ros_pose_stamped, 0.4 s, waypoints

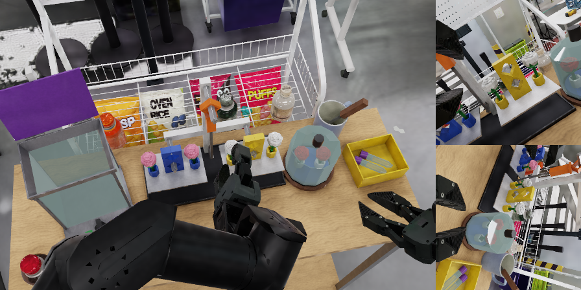R 420 -279 254, 76 38 -53, 45 -89 0, 26. L 558 -19 272, 88 -7 -47, -37 53 -77, 45. Camera 152 77 1088, 47 -8 -88, -17 -99 0
right_pose: {position: {x: 0.4199, y: -0.2794, z: 0.2544}, orientation: {x: -0.849, y: -0.206, z: -0.473, w: 0.112}}
right_gripper: {position: 0.0260}
left_pose: {position: {x: 0.5575, y: -0.0187, z: 0.2719}, orientation: {x: -0.401, y: 0.760, z: -0.276, w: 0.431}}
left_gripper: {position: 0.0449}

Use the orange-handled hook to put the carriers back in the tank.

right_pose: {position: {x: 0.4112, y: -0.2738, z: 0.2593}, orientation: {x: -0.842, y: -0.190, z: -0.492, w: 0.113}}
right_gripper: {position: 0.0258}
left_pose: {position: {x: 0.5531, y: -0.0126, z: 0.2847}, orientation: {x: -0.300, y: 0.782, z: -0.246, w: 0.487}}
left_gripper: {position: 0.0450}
